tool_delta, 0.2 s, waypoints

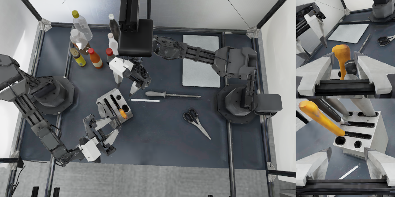R -92 757 241, -38 74 -56, -78 8 62, 56. L -114 734 110, 78 20 60, 49 41 -77, 33. Camera 1037, 0 96 26, 100 0 0

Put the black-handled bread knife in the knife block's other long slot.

R464495506492486517495 L491503500502498502501
